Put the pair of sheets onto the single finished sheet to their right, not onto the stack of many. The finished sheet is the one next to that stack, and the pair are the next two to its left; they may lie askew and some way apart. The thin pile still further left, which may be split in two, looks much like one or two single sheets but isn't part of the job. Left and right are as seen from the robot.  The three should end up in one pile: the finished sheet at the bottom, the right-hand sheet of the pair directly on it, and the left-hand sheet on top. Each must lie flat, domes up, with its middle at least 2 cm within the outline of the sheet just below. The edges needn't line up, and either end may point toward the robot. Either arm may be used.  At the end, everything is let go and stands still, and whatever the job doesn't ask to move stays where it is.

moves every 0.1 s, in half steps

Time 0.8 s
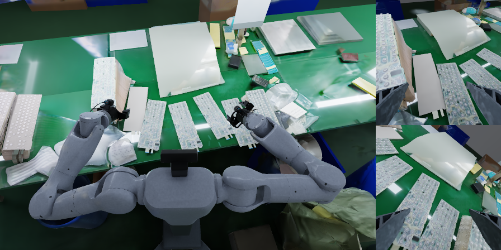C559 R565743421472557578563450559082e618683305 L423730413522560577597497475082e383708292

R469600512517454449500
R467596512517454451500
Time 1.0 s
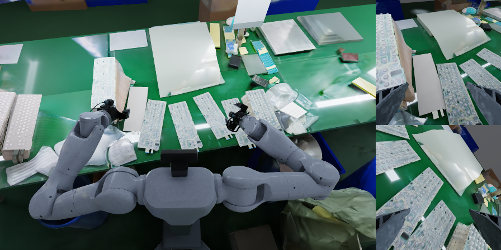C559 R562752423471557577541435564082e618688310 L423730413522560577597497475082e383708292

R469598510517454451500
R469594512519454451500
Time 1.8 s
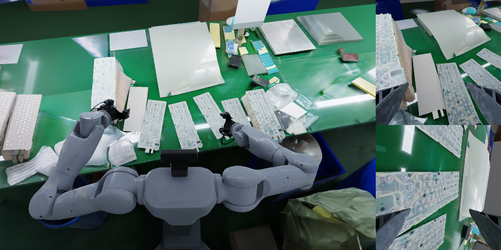C559 R555778427465557574476418552082e612701322 L423730413522560577597497475082e383708292

R498508500
R498504498
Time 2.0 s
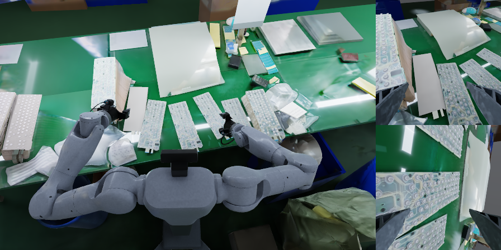C559 R555779427465557574476418552082e612702322 L423730413522560577597497475082e383708292

R500502500
hold
R496506506
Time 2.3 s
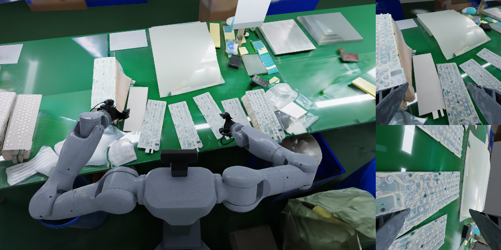C559 R555779427465557574476418552082e612702322 L423730413522560577597497475082e383708292

R491508514
R485526523
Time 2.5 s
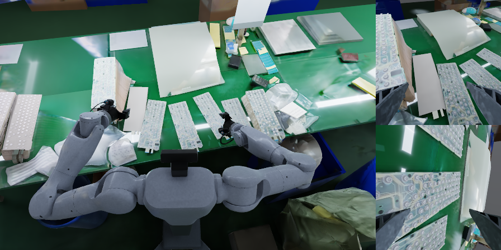C559 R554781428466558574476418552082e611703324 L423730413522560577597497475082e383708292

R480540531
R483544521
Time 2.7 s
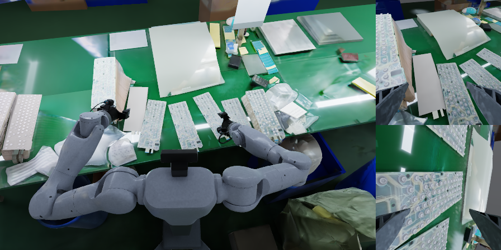C559 R553785431466557574476418552082e609706326 L423730413522560577597497475082e383708292

R489538509
R498532500
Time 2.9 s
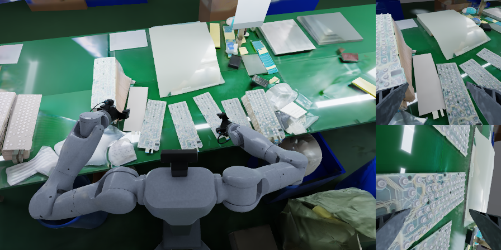C559 R552788432465557574476418552082e608708328 L423730413522560577597497475082e383708292

R498526498
R490516495
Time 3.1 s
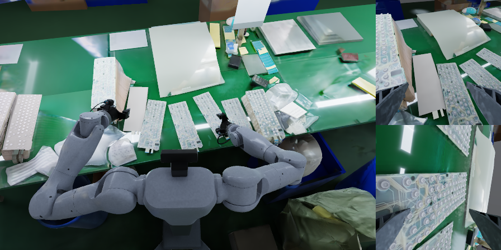C559 R552789433465556575476417551082e607709328 L423730413522560577597497475082e383708292

R485512489
R484512463
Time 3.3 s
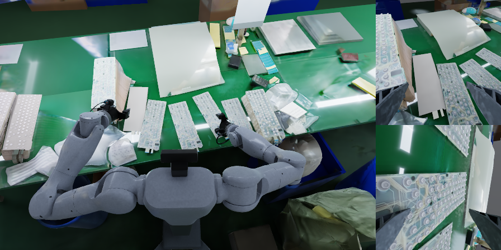C559 R550789432466556575476417551081e607709328 L423730413522560577597497475082e383708292

R485512443
R502512424
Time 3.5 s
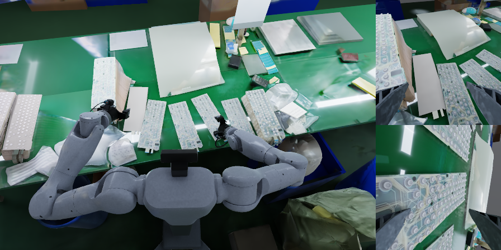C559 R549789426465556575476417551081e609708325 L423730413522560577597497475082e383708292

R514512415
R523512409
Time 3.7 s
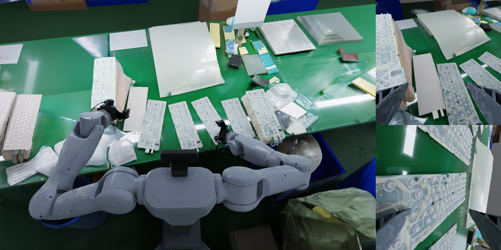C559 R550789419465556575476417551081e611705321 L423730413522560577597497475082e383708292

R523512409
R522512415
